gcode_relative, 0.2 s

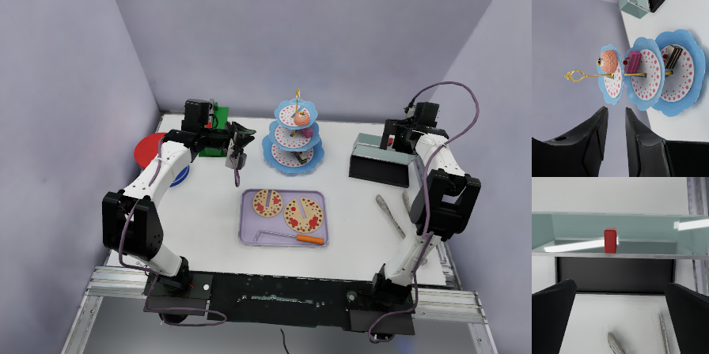R 490 -400 158, 67 -10 -73, -16 -99 -2, 92. L 386 106 292, 26 -91 -31, -37 20 -91, 18. Camera -194 35 921, 56 3 -83, 6 -100 1

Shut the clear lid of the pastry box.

T1 G91 G1 X24.8 Y-1.2 Z2.0 A0.3 B-0.6 C0.4 S92.6
T2 G91 G1 X0.0 Y0.0 Z0.0 A0.0 B0.0 C0.0 S18.1
